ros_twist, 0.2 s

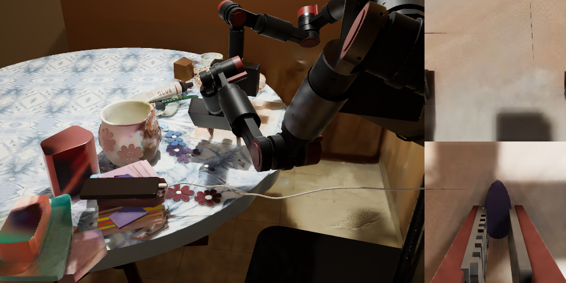R 361 -270 15, 1 2 -100, 100 0 1, 10. L 356 -144 17, 1 -60 -80, -100 -1 0, 70. Camera 80 914 666, 24 -81 -53, -96 -28 -1

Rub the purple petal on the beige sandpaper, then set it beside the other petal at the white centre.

right_twist: {linear: {x: -0.003, y: -0.058, z: -0.003}, angular: {x: 0.00, y: 0.00, z: 0.00}}
right_gripper: {position: 0.000}
left_twist: {linear: {x: 0.000, y: 0.000, z: 0.000}, angular: {x: 0.00, y: 0.00, z: 0.00}}
left_gripper: {position: 0.070}
